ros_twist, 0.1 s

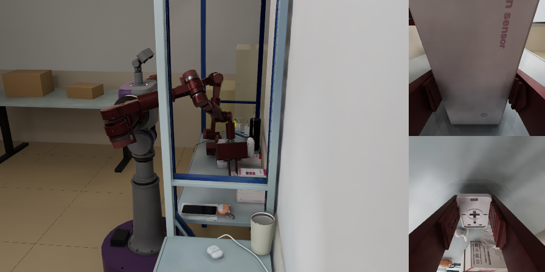R 492 -49 22, 9 -30 -95, 96 29 0, 28. L 424 86 45, 14 -99 -8, -99 -14 0, 47. Camera 516 -1775 854, -10 93 -34, 99 10 0

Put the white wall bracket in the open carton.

right_twist: {linear: {x: 0.000, y: 0.000, z: 0.000}, angular: {x: 0.00, y: 0.00, z: 0.00}}
right_gripper: {position: 0.018}
left_twist: {linear: {x: 0.000, y: 0.000, z: 0.000}, angular: {x: 0.00, y: 0.00, z: 0.00}}
left_gripper: {position: 0.044}
